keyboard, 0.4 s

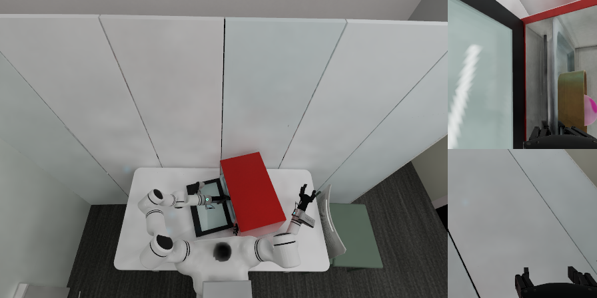R 521 1280 529, 46 -21 86, 80 51 -31, 62. L 52 1362 495, 82 52 22, 51 -85 13, 11. Camera 1445, 1 85 53, 100 -2 0

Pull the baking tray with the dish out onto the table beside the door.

L> a1 r1 x11
